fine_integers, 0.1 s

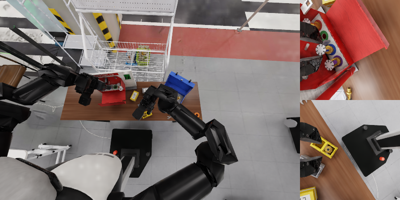R 334 -216 160, -23 14 -96, 53 85 0, 30. L 514 74 203, 34 2 -94, 36 92 15, 29. Camera 240 -253 854, 26 0 -97, 2 -100 0
33401,-21591,16000,-7856,-27708,-1130,3001,51413,7430,20264,5566,27514,1248,2880

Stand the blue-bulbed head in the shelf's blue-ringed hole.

33388,-21602,16006,-7867,-27698,-1140,3100,51418,7512,19461,5587,27534,1247,0
